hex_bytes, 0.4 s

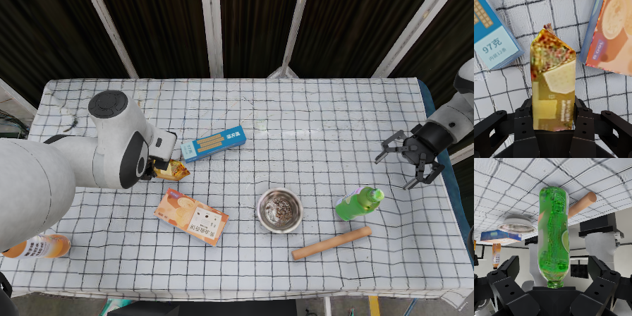R 411 695 225, -69 43 -58, 65 0 -76, 85. L -225 762 271, 0 100 0, -21 0 -98, 42. Camera 852, 1 93 36, 100 -1 0

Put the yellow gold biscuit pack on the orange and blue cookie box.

8008008008008008000048D087B5EC80080080083F
